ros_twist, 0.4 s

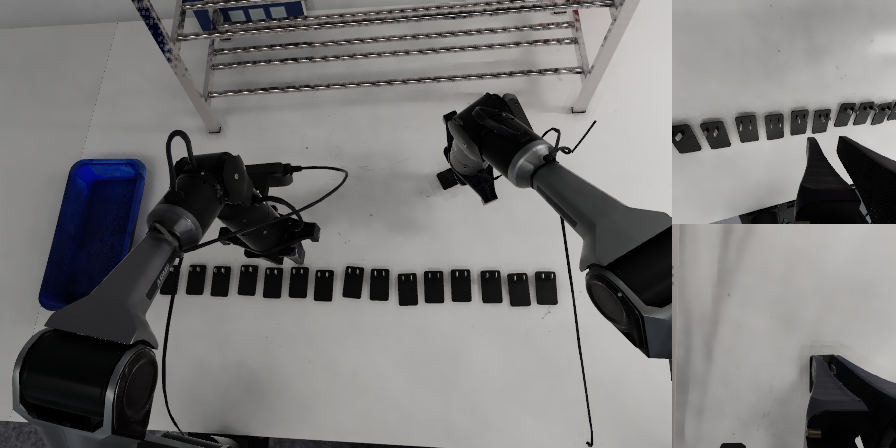R 444 -61 41, 25 1 -97, -89 -39 -23, 15. L 286 203 89, -7 -20 -98, -5 -98 21, 26. Camera 22 20 823, 39 14 -91, 4 -99 -14

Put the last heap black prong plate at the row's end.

right_twist: {linear: {x: -0.150, y: -0.187, z: 0.053}, angular: {x: -0.08, y: 0.16, z: 1.30}}
right_gripper: {position: 0.009}
left_twist: {linear: {x: 0.000, y: 0.000, z: 0.000}, angular: {x: 0.00, y: 0.00, z: 0.00}}
left_gripper: {position: 0.027}
